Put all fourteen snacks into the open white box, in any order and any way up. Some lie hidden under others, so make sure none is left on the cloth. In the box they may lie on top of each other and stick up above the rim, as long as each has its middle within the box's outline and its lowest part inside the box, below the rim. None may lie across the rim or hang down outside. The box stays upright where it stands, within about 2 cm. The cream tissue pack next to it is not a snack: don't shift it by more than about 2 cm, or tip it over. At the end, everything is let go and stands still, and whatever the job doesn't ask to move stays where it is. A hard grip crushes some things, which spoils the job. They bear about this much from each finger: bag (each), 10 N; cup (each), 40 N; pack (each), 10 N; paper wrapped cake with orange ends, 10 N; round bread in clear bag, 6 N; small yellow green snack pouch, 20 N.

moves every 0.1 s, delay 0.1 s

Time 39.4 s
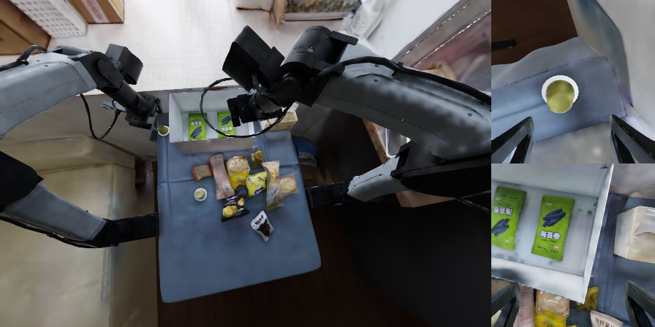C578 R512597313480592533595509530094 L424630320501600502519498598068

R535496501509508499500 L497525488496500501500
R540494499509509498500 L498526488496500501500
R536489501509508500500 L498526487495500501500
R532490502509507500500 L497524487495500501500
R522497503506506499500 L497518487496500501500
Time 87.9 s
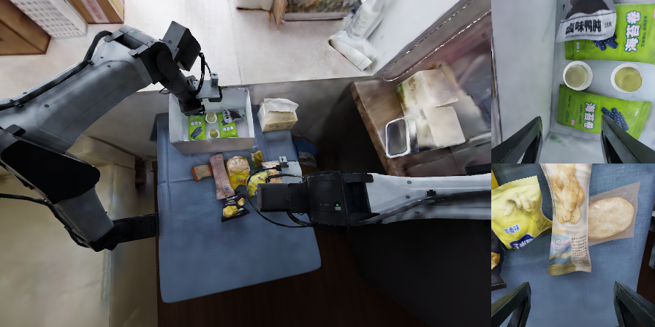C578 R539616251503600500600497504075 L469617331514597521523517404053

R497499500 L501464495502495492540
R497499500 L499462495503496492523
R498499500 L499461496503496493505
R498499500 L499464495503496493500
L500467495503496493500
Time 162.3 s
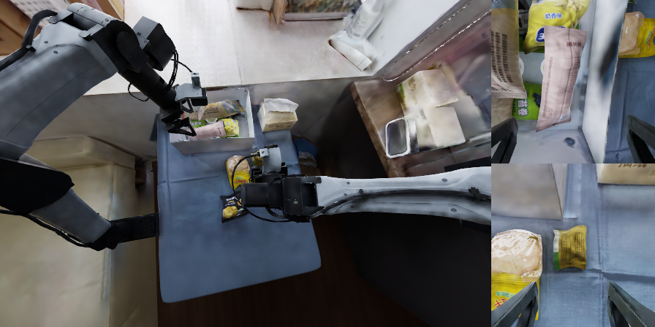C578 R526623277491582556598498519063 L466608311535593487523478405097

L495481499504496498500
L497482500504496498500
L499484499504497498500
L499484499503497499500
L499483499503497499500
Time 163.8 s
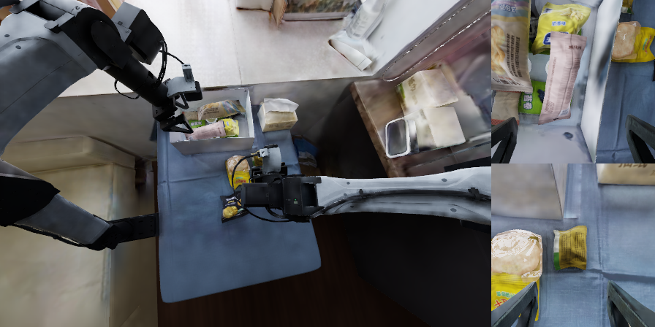C578 R525623277490582556598498519063 L465602311538592493527482405097

hold
R499511506499500503500 L490498498501502497500
R497522513498499506500 L481495495503505494500
R500530519498498504500 L470492489504509489500
R502533523498498502500 L468490487507514484500
R501531520498497499500 L470491485509517480500
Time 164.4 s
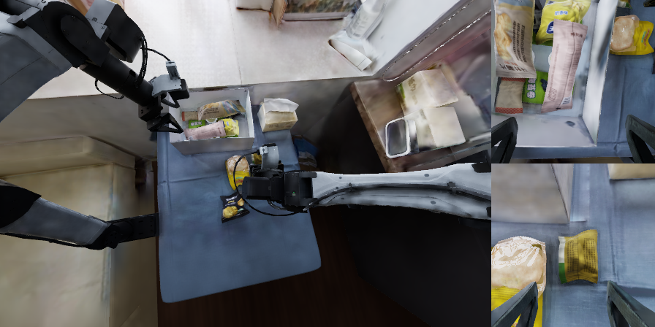C578 R523630281482581556598509519063 L456600310542590495525483405097

R502532516498497496500 L473492484510519478500
R502529511498497494500 L475492484511520477500
R502524509498497494500 L476492484513520477500
R502516505498498495500 L476491483514520477500
R503511502498498496500 L476490482514519478500
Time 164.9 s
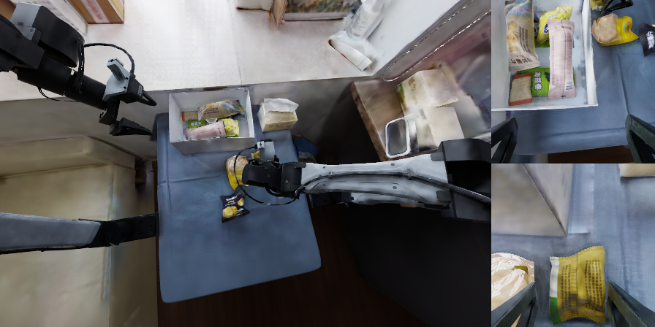C578 R522638288480581556597510520063 L441595306562578498507492401097

R503509500498499497500 L480490486513516480500
R503508501498499497500 L484492489512514483500
R502507501498499497500 L494496492509510488500
R502507501 L501501496507508492500
R501506500 L505503497503505494500
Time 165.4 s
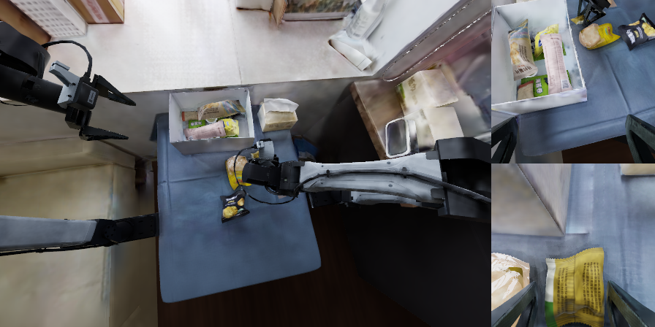C578 R522640288481582555597509521063 L431590302574567498494504400097

R500504500 L505504496500503495500
R500501500500500500495 L504505496499502496500
R499500500500500500495 L504506496498501496500
R499499500500501501495 L503505497498501497500
R499499500500501501495 L502503499
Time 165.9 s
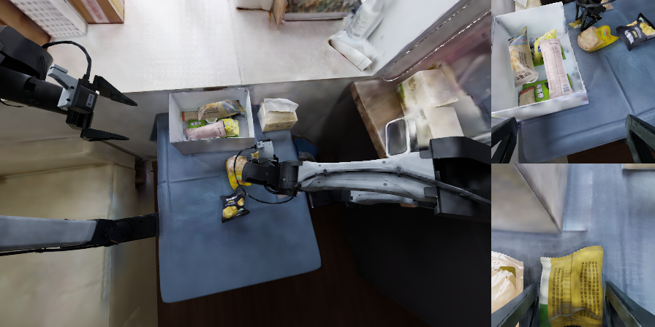C578 R523641288482582554597507521057 L432590301576565497490507401097

R499499500500500501495 L501502500
R499499500500500501495 L501503500
R499499500500500500495 L500503500
R500500500500501500495 L500503500
R500500500500501500495 L500503500
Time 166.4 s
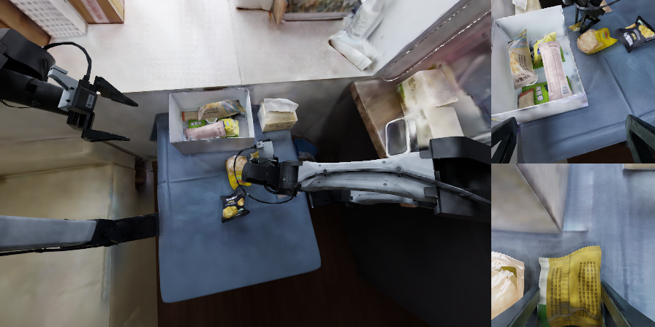C578 R523641288482582554597507521048 L432590301577563497490507401097

R499499500500500500495 L500503500
R500499500500500500495 L500502501
R500499500500500500495
R500499500500500500495
R500500500500500500495
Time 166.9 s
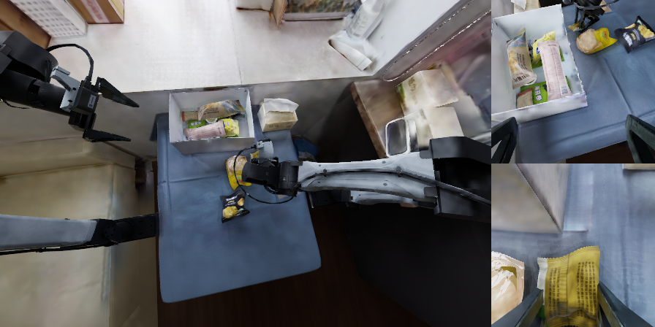C578 R523641288482582554597507521042 L432591301577563496490506401097

R499499500500500500495
R500494498500500500508
R501489496
R500478493
R500468491501501503500
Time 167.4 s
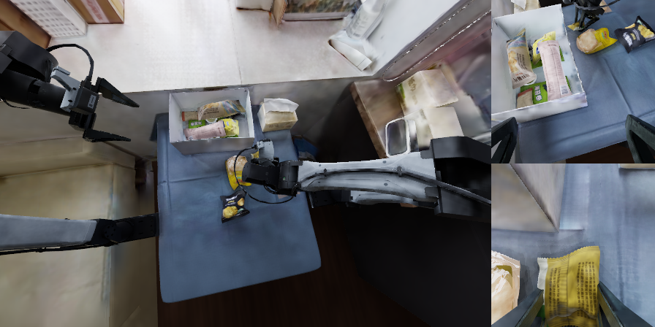C578 R525641287485583553598504521042 L432591301577563496490506401097

R495456487502500506500
R491448486502500508500
R490455490503501508500
R492458492503502508500
R495462491503502506500
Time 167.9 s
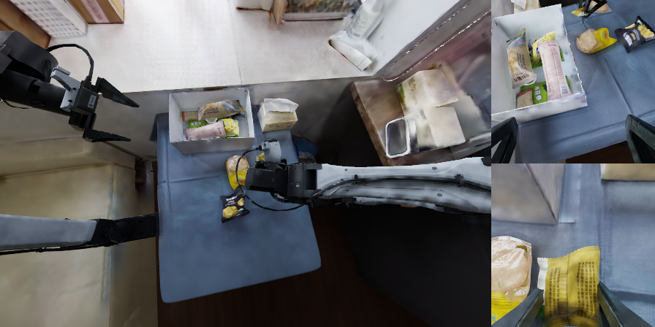C578 R527629282487584552598502521042 L432591301577563496490506401097

R495462491503501506500
R492463493503501507500
R493471496503501507500
R494475497503501507500
R496477497503501506500
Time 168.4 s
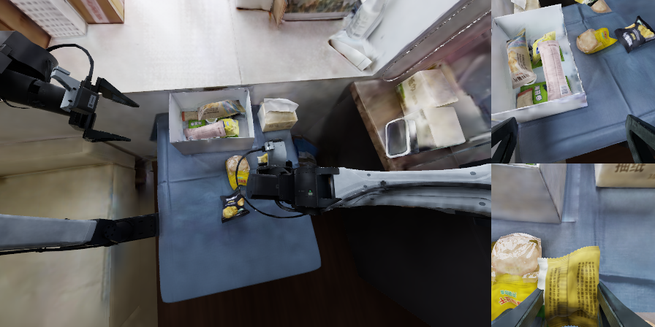C578 R527620279487584553598502520042 L432591301577563496490506401097

R495476497503500506500
R494476497503500506500
R494477497503500505500
R495477497503500505500
R495477497503500506500
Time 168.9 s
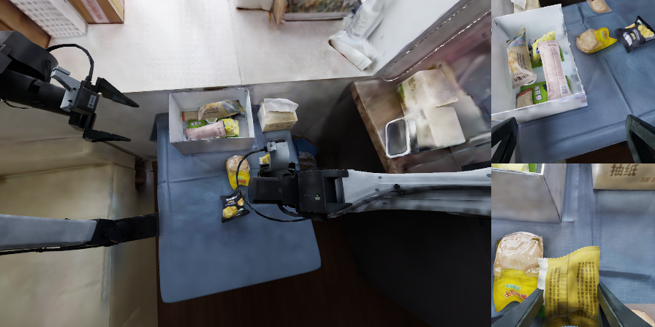C578 R528616277487584553598502520042 L432591301577563496490506401097

R495480498503500506500
R494482500503500506500
R495485500502500505500
R495486500502500505500
R495486500502500505500
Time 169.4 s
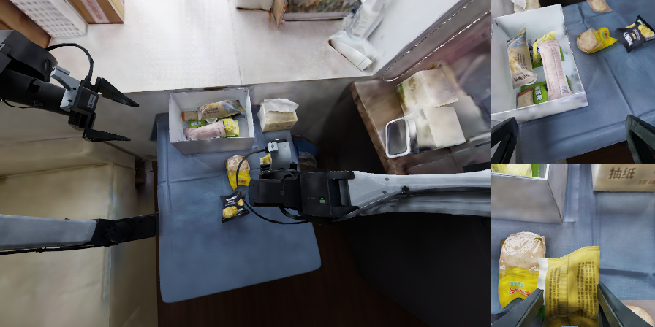C578 R528614277487584553598502520042 L432591301577564496490506401097

R495486500502500505500
R496488501502500504500
R498493501502500503500
R500498501
R500500500
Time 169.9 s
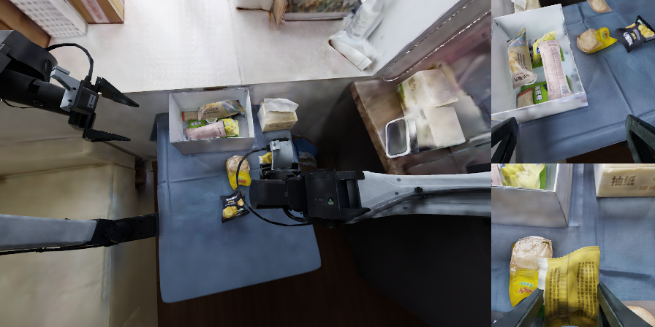C578 R527611277483582555598506520042 L432591301577564496490506401097

hold
R501502500
R501502500
R501502500
R501502500
R501502500
R501502500
R501502500
R497500506499496497500
R493498513498493496500
R486494520497486494500
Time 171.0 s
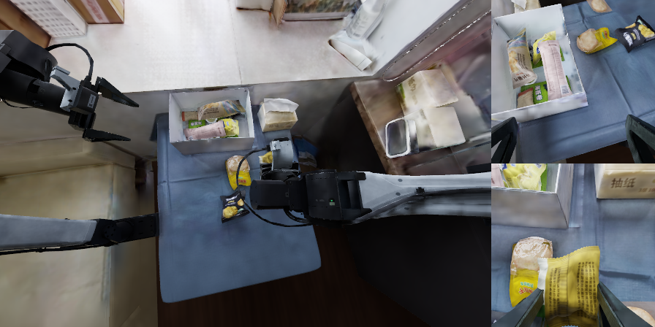C578 R527610277483582555598505521042 L432591301577564496490506401097

R480491526496480493500
R476490526495475491500
R476494524495471489500
R476497521494469489500
R476497519494468490500
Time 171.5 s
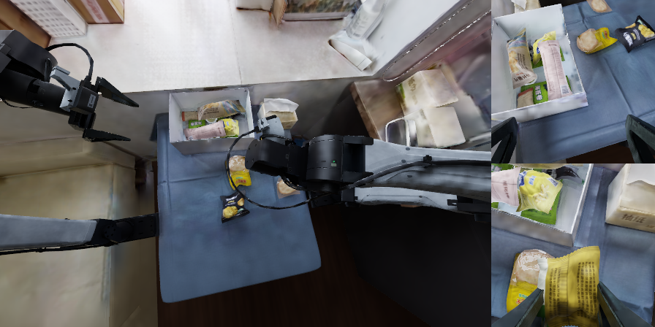C578 R521606289480585549592499540042 L432591301577564496490506401097

R476496518495468492500
R476496518495467493500
R477497518495467494500
R477497518496467494500
R479497516496467495500
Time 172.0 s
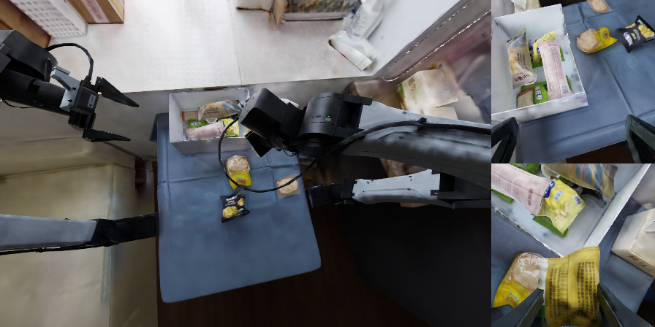C578 R515603299473589538573493568042 L432591301577564496490506401097

R479498516496467496500
R478498517496467497500
R478498517497467498500
R478499517497467499500 L510503497503502502500
R478499517497467500500 L520506494505504504500
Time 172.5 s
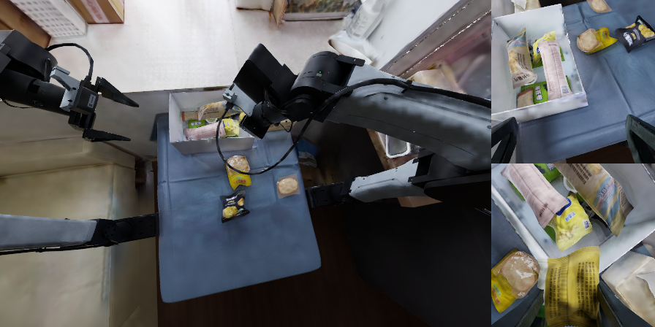C578 R509601308468591526546491588042 L432591302577564497490507401097

R477501517497468501500 L532509487507507508500
R478502517498469502500 L539509480508509510500
R482503511498474502500 L530506481506507509500
R482504513498474503500 L528508481506508511500
R479505516498473504500 L529512483508509513500
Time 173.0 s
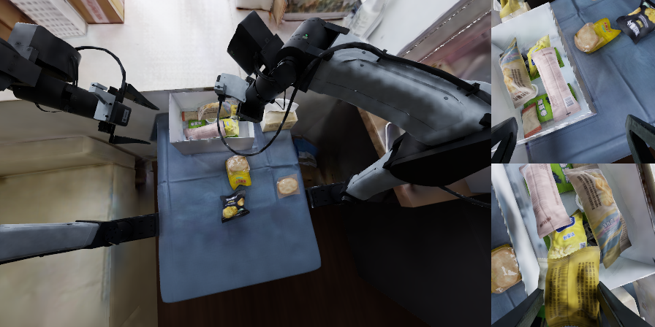C578 R504600315464592515516490598042 L445594300571571497478519404097

R482506513497478504500 L522511485506507511500
R483512514498477505500 L520511485507508512500
R482515515498475505500 L523511486509510513500
R482522516498473506500 L529513484511514515500
R484531513498473506500 L530513484512515516500
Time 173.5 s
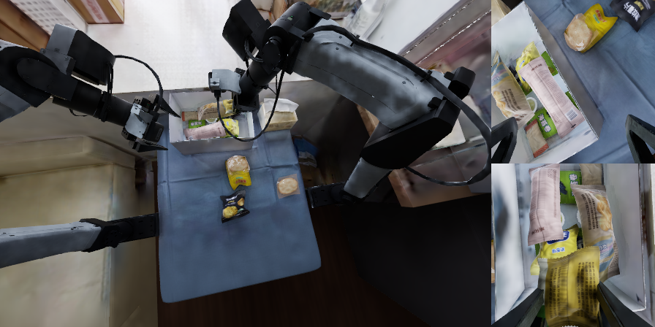C578 R498603323459591506490489599042 L458597295559581496460525412097

R488535506498477506500 L528512488512515516500
R488534502499480507500 L528511492513515517500
R494532497497486505500 L529511496513516517500
R499535494494491502500 L528513495512517517500
R500527495494494501500 L528514495511518517500
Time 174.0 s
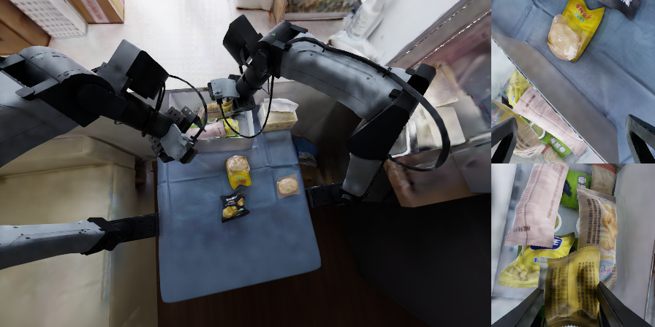C578 R495613327454589500470485594042 L473601289542591496436526428097

R500521495494496501500 L528513494510520517500
R499516496494497502500 L529514494510521517500
R500515496494497501500 L530514494510521517500
R500514497494498501519 L532516494509522516500
R500513497494498501519 L533517494508522516500
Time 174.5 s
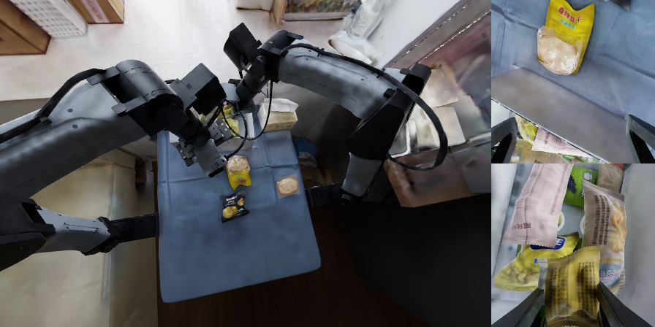C578 R495616326454589498468485594047 L488606285521598497415516450097

R500512497495498501510 L521513497506516512500
R500510497496498501500 L521515497506515511500
R499505498 L524516497505516511500
L521515497504513509500
R499487500 L515521496503512508500
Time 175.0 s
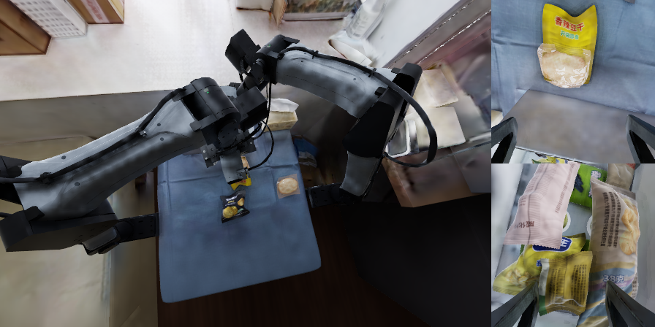C578 R495619325453588493466490594061 L500612283505600499405505469097

R500475501 L509520498503511507500
R500463502500505502500 L505513499502508505500
R498457505501509505500 L501509498502506504500
R501459503500511505500 L499504499501505503500
R502456503500511506500 L498502499501504503500
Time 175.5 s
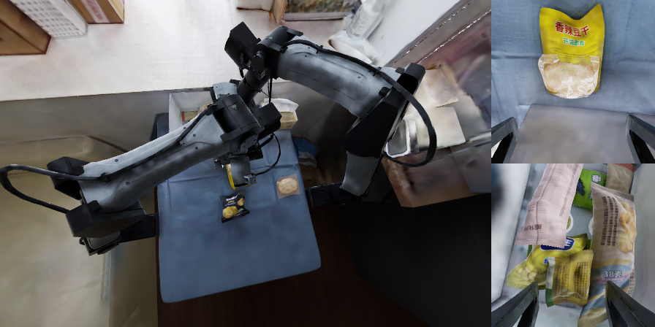C578 R496616324455589491469494595061 L503618282500600500403500476097

R500455503502509506500 L499502499501504502500
R503457501503508507537 L499503499501503502500
R505461500503508507537 L499504498501503502500
R508467498502508506517 L499504498
R510473497501507505500 L499504499
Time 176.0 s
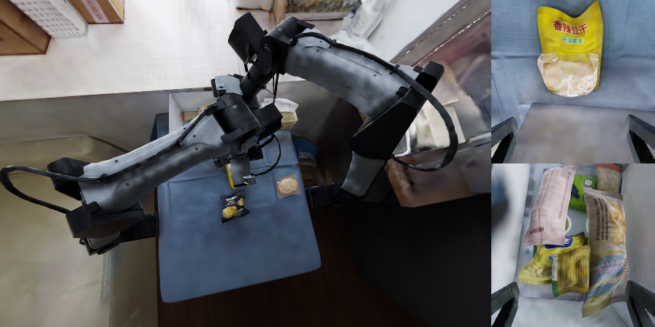C578 R497610324452587493477495597097 L503617282499600501402499479097

R510478496500507504500 L498504499
R510479496500506503500 L498503499
R509477496501506504500 L498503499
R506476498502505504500 L499502499
R504477499502504504500 L499501499
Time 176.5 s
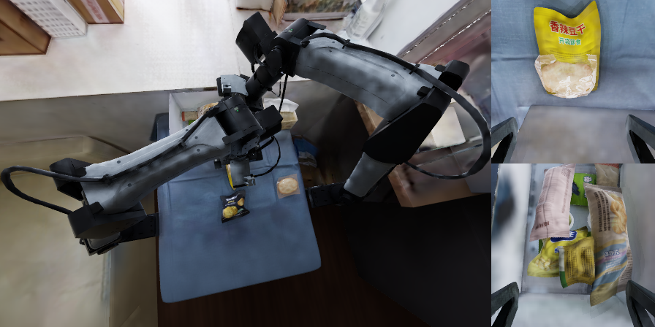C578 R501609323450587494482497598097 L503618282498600501402498480097

R502478500502503504500
R502480500502503503500
R502480500503503503500
R502480500503503503500
R502482500503502503500
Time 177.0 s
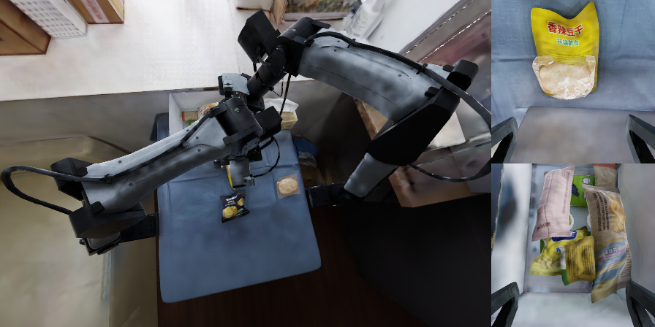C578 R501607322449586495484497599097 L503619281497600501402497480097

R501489500
R501498501
R501503501
R501504501
R501503501
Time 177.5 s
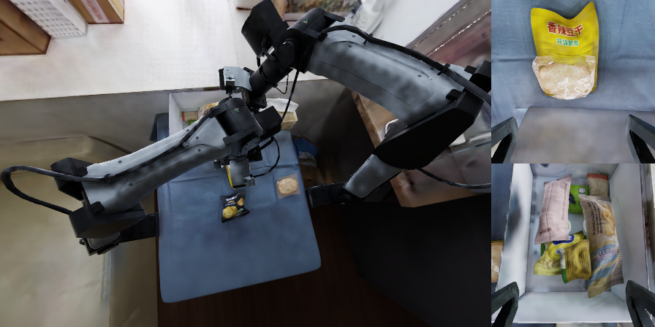C578 R501602322447584497485494599097 L503619281497600501402497480097

R501503501
R500502501
R500502501
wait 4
R510499501499502501500
R520496503498503502500
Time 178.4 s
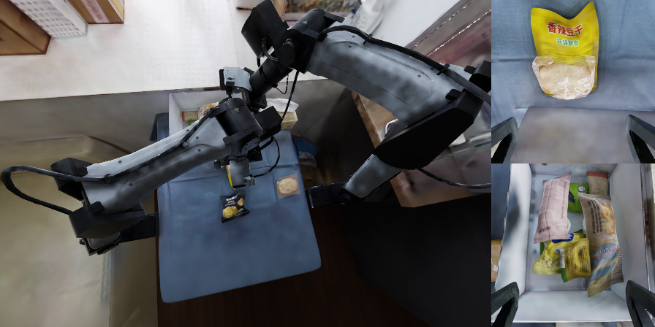C578 R502603323447585498486494599097 L503619281497600501402497480097

R532490504497507505500
R537478504497508509500
R535473501496508511500
R534474500495508513500
R534479499493509513500
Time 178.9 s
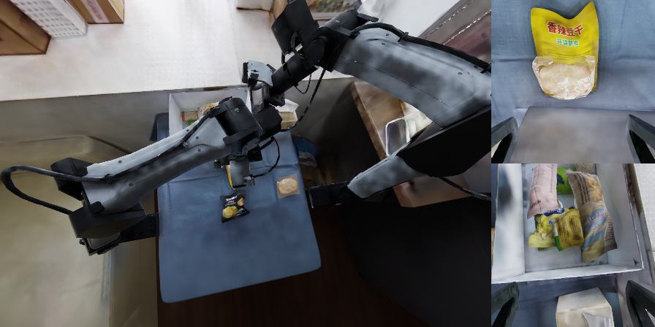C578 R516601326443582501498497600097 L503619281497600501402497480097

R535481498492509513500
R534480498492508513500 L501510499499500500500
R534479498493507513500 L502521499
R527481497494505511500 L502522498499499501500
R520484495495503509500 L501524496498499501500
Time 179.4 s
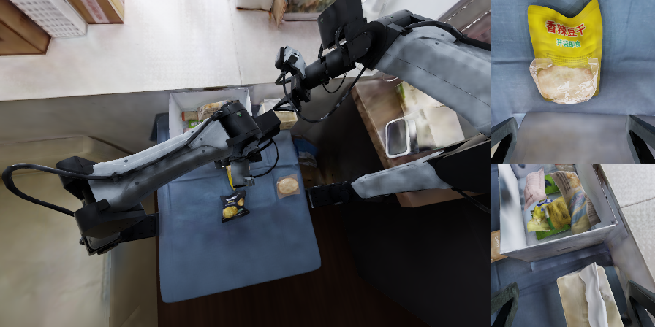C578 R534596330434575505514505599097 L503623281497600500402497480097

R514487493496500508500 L503527496
R511489493496499507500 L502529495497499502500
R506491493498498505500 L501519496497499502500
R501492493499497504500 L502520497
R498492492500497504500 L502525498
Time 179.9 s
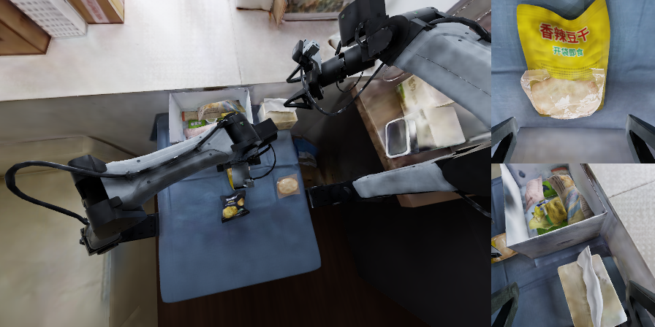C578 R540594330431572505518511598097 L503630281496600500402497480097

R498492493501497504500 L500527497498499502500
R498493494501498503500 L499526497498499502500
R498493495501498503500 L498523497497499502500
R498494496501498503500 L499521497497499502500
R499497497 L500520498498499502500
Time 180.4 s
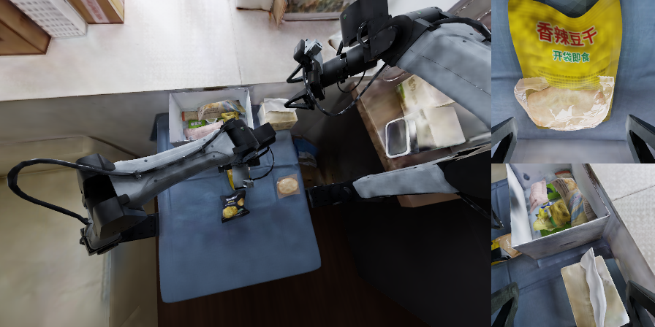C578 R540592329429570504517511598097 L503635281497600500402497480097

L499522498498499502500
L498522498497499503500
L498519497497500503500
L499516498498500502500
L499513498
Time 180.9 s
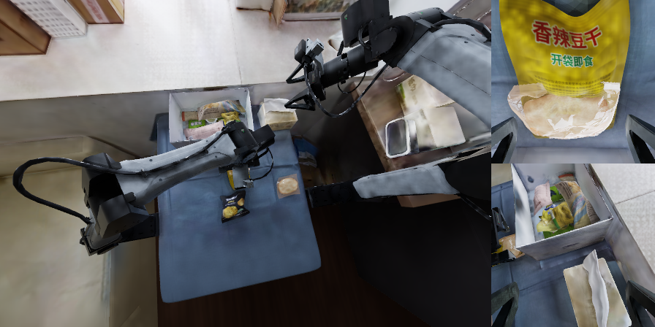C578 R540592328428569503515511598097 L504637281497600500402497479097

L499512498
L499511498
L500510498
L500508499498500501483
L500505499499500501483
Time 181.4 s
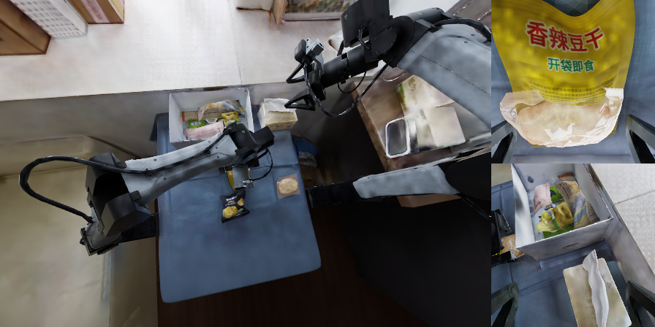C578 R540592328428569504515511598097 L503640280496600499402496479093

L501501500500500500492
hold
hold
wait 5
L501498500500500500507
L501498500500500500507
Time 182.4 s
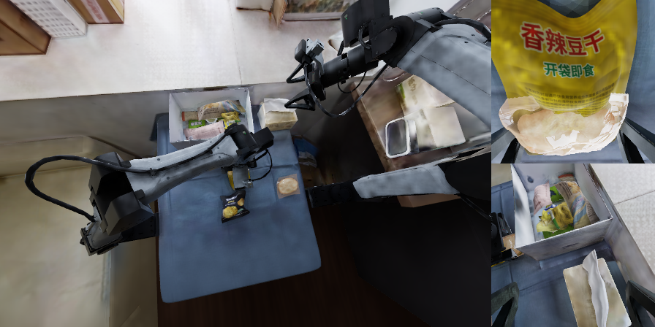C578 R540592328428569504515511598097 L503641280495600498402495479083

L501499501500500499494
L502498502500499499491
L500498501500499500495
L501498502
hold
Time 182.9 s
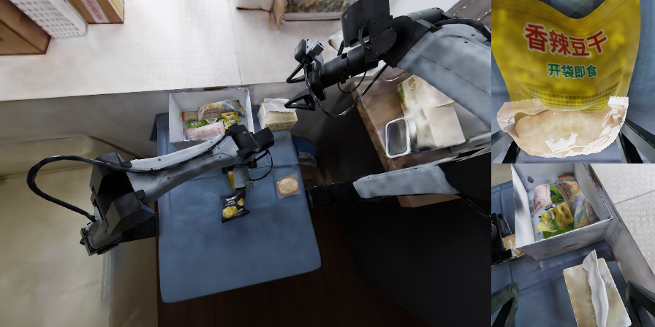C578 R540592328428569504515511598097 L504641280495600498402495479079

hold
hold
hold
L499500500500500500507
L499499500500500500507
L499500500500500500494
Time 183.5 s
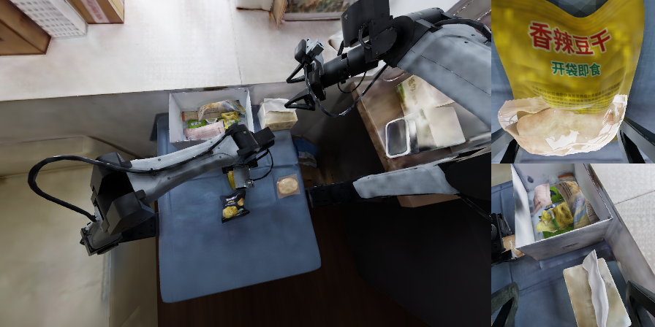C578 R540592328428569504515511598097 L504641280496600499402496479084

L499500500500500500491
L499500500500500500495
hold
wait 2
L499500499500500500507
L499499500500500500507
